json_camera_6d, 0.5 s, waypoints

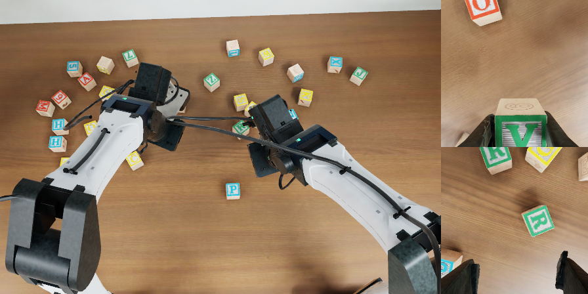R 103 15 858, -10 3 99, 95 -30 11, 55. L -113 -30 895, 12 9 99, 92 37 -15, 29. Camera 912, -1 -36 -93
{"right": {"position": [0.103, 0.015, 0.858], "rotation": [-0.303, -0.953, 0.002, 0.947, -0.301, 0.109], "gripper": 0.055}, "left": {"position": [-0.113, -0.030, 0.895], "rotation": [0.379, -0.925, 0.037, 0.917, 0.369, -0.150], "gripper": 0.029}}

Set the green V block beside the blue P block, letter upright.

{"right": {"position": [0.127, 0.003, 0.901], "rotation": [-0.605, -0.793, -0.069, 0.769, -0.605, 0.206], "gripper": 0.056}, "left": {"position": [-0.043, 0.069, 0.860], "rotation": [-0.029, -1.000, 0.006, 0.999, -0.029, -0.034], "gripper": 0.016}}
